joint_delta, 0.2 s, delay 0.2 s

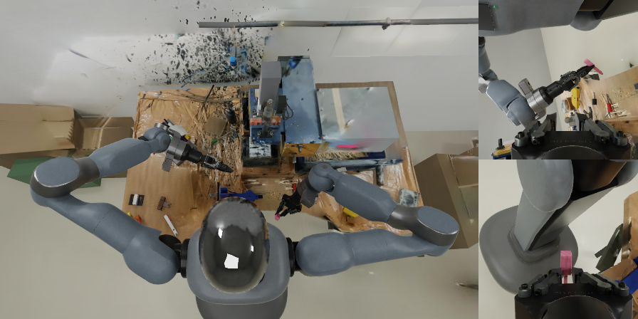R joints 26 9 -84 126 4 27 -59, 178 -171 103, -31 46 -83, 51 82 26, 16. L joints -65 -38 120 -107 47 -45 -46, 317 30 297, -29 -90 -34, 20 29 -94, 28. Camera -16 -15 1283, 36 1 -93, -1 -100 -1

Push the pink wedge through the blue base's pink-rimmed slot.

R501496499489553481484484 L488421524506477527470501
